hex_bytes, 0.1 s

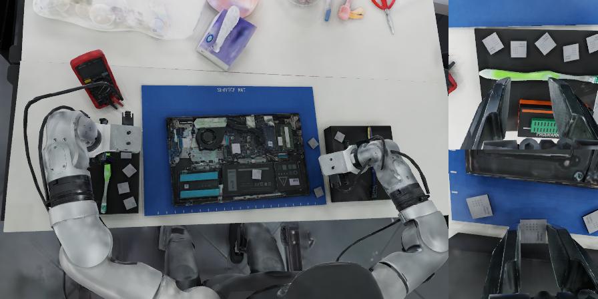R 424 814 135, -24 97 -5, -20 0 98, 22. L -93 733 142, 25 97 -1, 3 -2 -100, 34. Camera 858, 19 96 20, 98 -19 0

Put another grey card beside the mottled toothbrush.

7F88037A57C780B8D3FFF800800800800800800972
